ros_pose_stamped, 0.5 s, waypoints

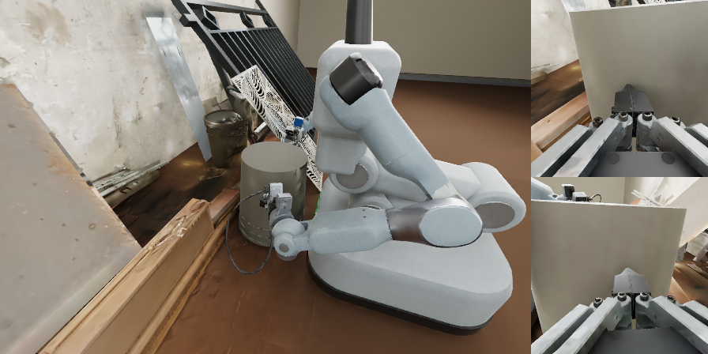R 264 -191 321, 17 98 -9, 98 -15 12, 0. L 229 107 319, 49 -86 -16, -87 -48 -8, 0. Camera 0 819 860, 26 -80 -55, -95 -31 0
right_pose: {position: {x: 0.2638, y: -0.1912, z: 0.3215}, orientation: {x: -0.535, y: -0.510, z: -0.540, w: 0.403}}
right_gripper: {position: 0.0000}
left_pose: {position: {x: 0.2286, y: 0.1065, z: 0.3194}, orientation: {x: 0.643, y: -0.408, z: 0.573, w: 0.302}}
left_gripper: {position: 0.0000}

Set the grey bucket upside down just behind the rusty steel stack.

right_pose: {position: {x: 0.2526, y: -0.1776, z: 0.3870}, orientation: {x: -0.546, y: -0.493, z: -0.558, w: 0.383}}
left_pose: {position: {x: 0.2323, y: 0.0920, z: 0.3898}, orientation: {x: 0.623, y: -0.426, z: 0.573, w: 0.319}}
